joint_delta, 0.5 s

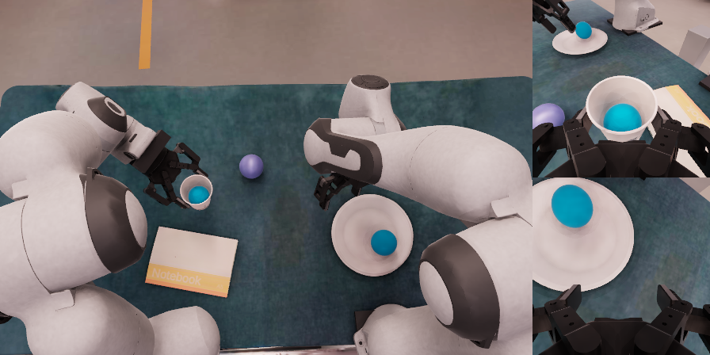R joints 6 0 6 -150 12 125 112, 310 -144 103, -43 8 -90, -39 88 27, 85. L joints 17 11 -4 -137 -33 99 113, 340 190 143, -47 -67 -57, -82 57 1, 66. Camera 29 45 1151, 31 -2 -95, -6 -100 0

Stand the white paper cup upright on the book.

R550534549550475565472499 L497462500429595494579501
